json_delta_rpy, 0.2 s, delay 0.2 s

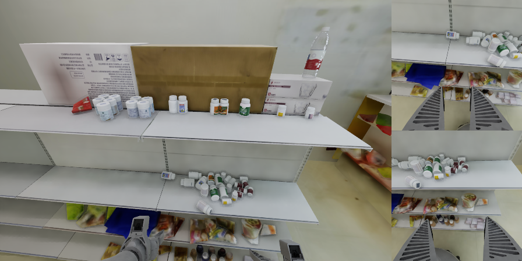R 351 -258 130, 67 1 -74, -1 -100 -2, 119. L 405 194 167, 67 -2 -74, -1 -100 2, 61. Base. Camera 59 24 855, 86 0 -50, 0 -100 0

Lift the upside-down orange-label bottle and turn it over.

{"base": {"forward": 9.7, "left": -1.1, "turn_left": 0.2}}
